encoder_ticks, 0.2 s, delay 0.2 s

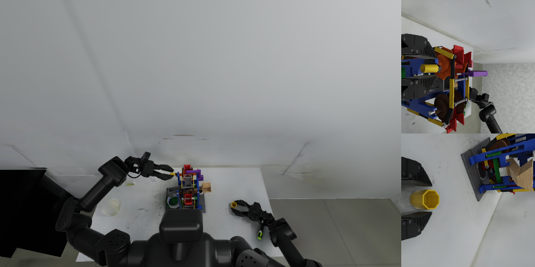R joints -124 -123 158 -106 -37 -13 44, 319 -326 22, 49 70 -51, 82 -57 -1, 49. L joints -58 66 -43 -116 57 38 -56, 418 87 305, 4 -87 -50, -100 -5 0, 32. Camera -91 -56 1232, 67 -3 -74, -2 -100 2
638,650,3847,844,1632,1905,2546,49,1385,2794,1562,730,2700,2477,1407,32

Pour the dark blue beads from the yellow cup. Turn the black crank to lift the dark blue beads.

748,607,3700,825,1606,1893,2627,50,1354,2861,1578,711,2702,2524,1356,32
